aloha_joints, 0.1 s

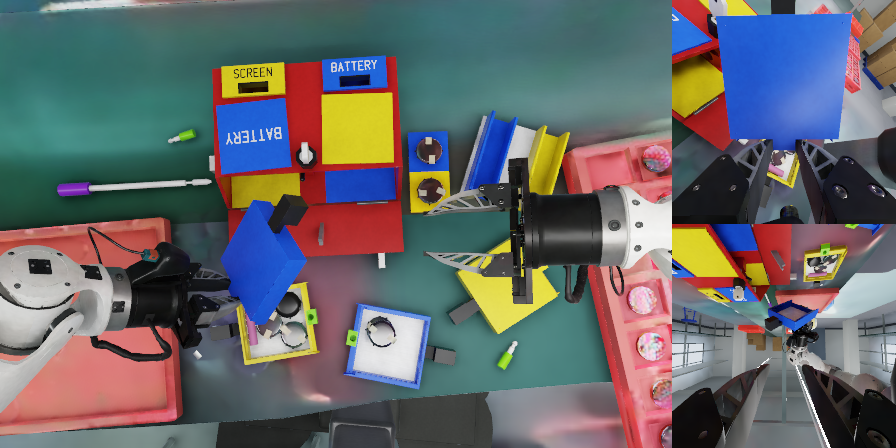R joints 46 -38 -78 -109 -88 35 -49, 345 -76 315, 0 97 -26, -100 0 0, 41. L joints -64 -6 92 -119 -76 33 -37, 270 178 156, 0 -70 -72, -72 -50 49, 24. Camera 301 -1 868, 9 5 -99, 0 -100 -5
[-1.125, -0.096, 1.602, -2.081, -1.323, 0.574, -0.648, 0.29, 0.811, -0.668, -1.368, -1.904, -1.535, 0.618, -0.857, 0.50]

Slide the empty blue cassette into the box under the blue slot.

[-0.860, -0.205, 1.404, -2.051, -1.371, 0.387, -0.655, 0.10, 0.811, -0.668, -1.368, -1.904, -1.535, 0.618, -0.857, 0.50]
